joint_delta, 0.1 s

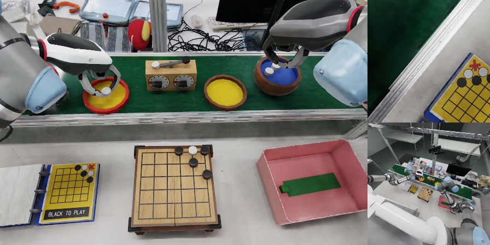R joints 68 -43 115 -256 -109 -106, 625 -317 191, -11 23 -97, 91 42 -1, 0, tips -37 123 190, -34 137 193, -24 122 123, -45 121 109, -64 116 91. L joints -59 -141 -90 44 119 101, 659 150 59, -40 -38 -84, 76 -64 -7, 26, tips 40 109 195, 36 150 197, 26 121 120, 47 120 105, 66 113 87. Camera 194 -24 623, 52 -8 -85, -7 -100 5

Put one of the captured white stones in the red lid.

R500500500500500500501t500499501i500500500m500500500 L478518525463513495474i500500500r500500500l500500500
